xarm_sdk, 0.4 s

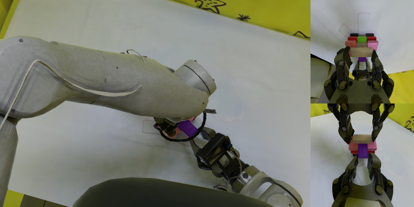R 332 -53 62, 52 78 -34, 83 -56 0, 28. L 367 2 80, -1 0 -100, 82 -57 0, 60. Camera 188 18 1022, 21 4 -98, 21 -98 0
right.set_servo_cartesian([332.5, -53.0, 62.3, -179.5, -70.1, 55.7])
right.set_gripper_position(197)
left.set_servo_cartesian([366.6, 1.9, 79.6, -179.7, 0.2, 55.1])
left.set_gripper_position(421)

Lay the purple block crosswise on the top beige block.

right.set_servo_cartesian([314.1, -80.1, 63.3, -179.5, -70.1, 55.8])
right.set_gripper_position(141)
left.set_servo_cartesian([367.2, 1.1, 80.5, -179.9, 0.1, 55.1])
left.set_gripper_position(362)
